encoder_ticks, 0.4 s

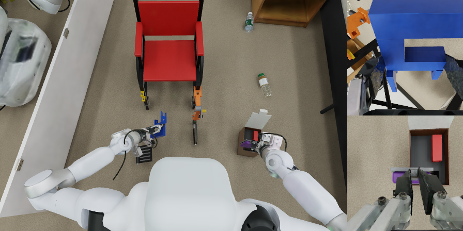R joints -112 14 49 122 99 -23 31, 359 -376 267, 50 4 -87, -12 -99 -12, 11. L joints 42 -32 29 -103 75 -7 11, 441 120 199, 55 -54 -63, -3 74 -67, 68. Camera 45 21 1440, 35 2 -94, 6 -100 0
771,2203,2603,3433,3169,1785,2402,11,2523,1680,2374,879,2900,1967,2176,68

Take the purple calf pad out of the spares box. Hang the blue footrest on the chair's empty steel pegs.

740,2266,2682,3500,3281,1778,2303,0,2563,1745,2317,1009,2758,1870,1787,27
